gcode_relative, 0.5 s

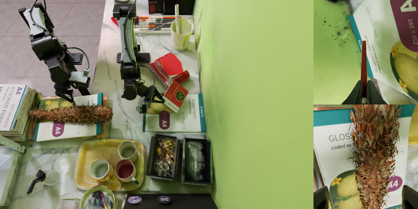R 367 -14 219, 23 11 -97, 97 1 24, 79. L 350 372 109, 26 84 -48, -31 -40 -86, 7. Camera 828 345 1014, -45 0 -89, 0 100 0

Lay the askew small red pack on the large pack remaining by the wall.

T1 G91 G1 X0.0 Y0.0 Z0.0 A0.0 B0.0 C0.0 S79.0
T2 G91 G1 X15.6 Y-0.6 Z-35.7 A-1.3 B1.0 C-4.6 S20.1
